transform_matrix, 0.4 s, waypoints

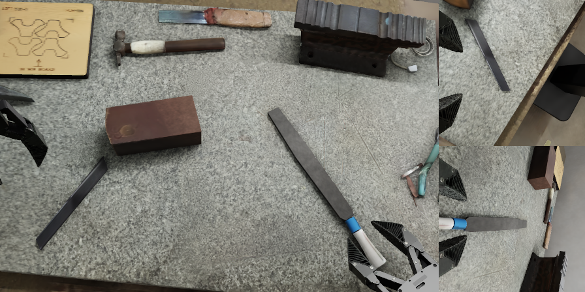R 290 -261 46, 71 52 -47, 59 -81 0, 51. L 335 307 117, -25 -16 -95, -53 85 -1, 60. Camera 143 1 855, 33 -1 -94, 7 -100 3
right matrix: 0.381 0.592 0.710 0.290 0.277 -0.806 0.524 -0.261 0.882 -0.003 -0.470 0.046; gripper: 0.051
left matrix: -0.810 -0.530 -0.250 0.335 -0.505 0.848 -0.163 0.307 0.299 -0.006 -0.954 0.117; gripper: 0.060

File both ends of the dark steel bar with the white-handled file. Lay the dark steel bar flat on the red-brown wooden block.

right matrix: 0.382 0.591 0.710 0.290 0.276 -0.806 0.523 -0.261 0.882 -0.003 -0.471 0.046; gripper: 0.050
left matrix: -0.990 0.075 -0.119 0.327 0.076 0.997 0.004 0.267 0.118 -0.005 -0.993 0.107; gripper: 0.046
